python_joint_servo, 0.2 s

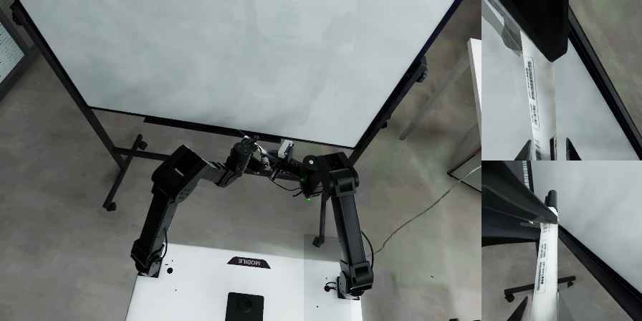R joints 17 152 69 87 -49 4, 461 -23 6, 39 92 2, 92 -39 -2, 15. L joints -35 124 61 38 -22 110, 479 44 44, 90 -18 -40, -25 54 -80, 24. Camera -159 25 980, 51 3 -86, 10 -99 2
right.servo_j([0.290, 2.654, 1.202, 1.519, -0.852, 0.067])
right.gripper.move(0.015)
left.servo_j([-0.608, 2.168, 1.073, 0.668, -0.388, 1.921])
left.gripper.move(0.024)

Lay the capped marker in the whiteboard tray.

right.gripper.move(0.000)
left.servo_j([-0.623, 2.177, 1.085, 0.661, -0.401, 1.914])
